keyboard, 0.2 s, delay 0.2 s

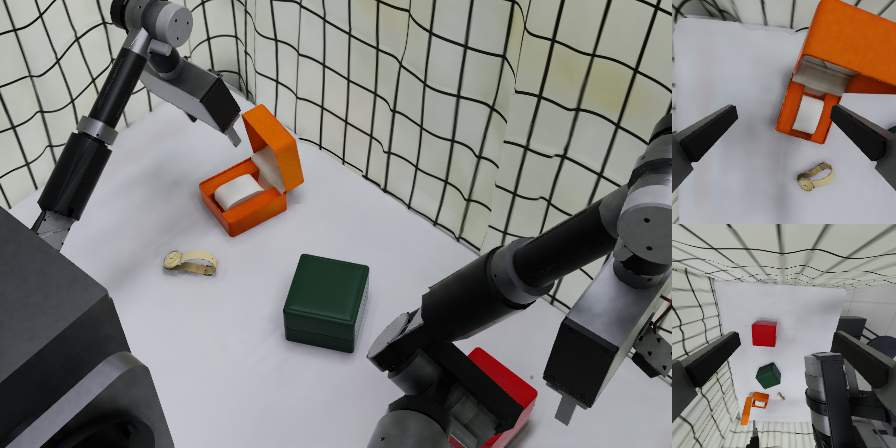R 229 696 384, 1 100 -1, -63 -1 -78, 82. L -189 946 954, 23 94 25, 79 -3 -62, 82. Camera 1092, 0 78 63, 100 0 0

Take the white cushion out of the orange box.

L> d9 f22 s11 i1 e5
